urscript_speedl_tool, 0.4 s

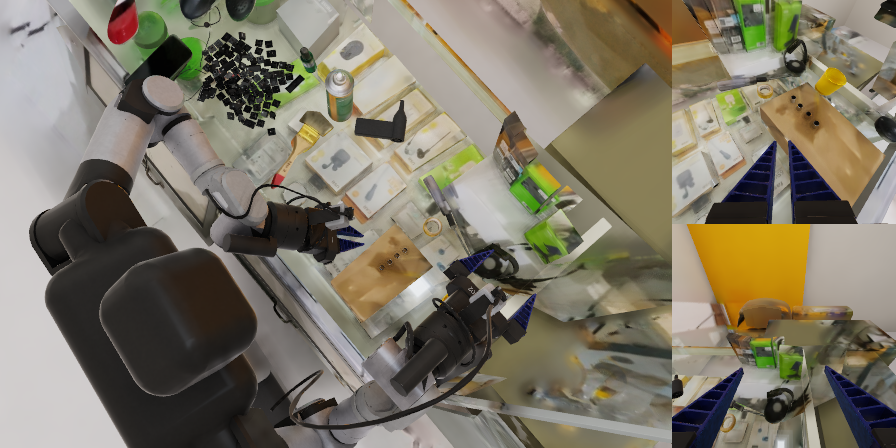R 307 1093 126, 73 24 64, 67 -1 -75, 103. L 47 1284 224, 84 54 -3, 5 -14 -99, 17. Camera 1379, 0 98 20, 100 0 0

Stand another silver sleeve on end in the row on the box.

speedl(in_tool([0.000, 0.000, 0.000, 0.00, 0.00, 0.00]), a=5) # right
rq_move(0) # right
speedl(in_tool([-0.010, -0.051, -0.012, 0.09, -0.21, -0.12]), a=5) # left
rq_move(216) # left
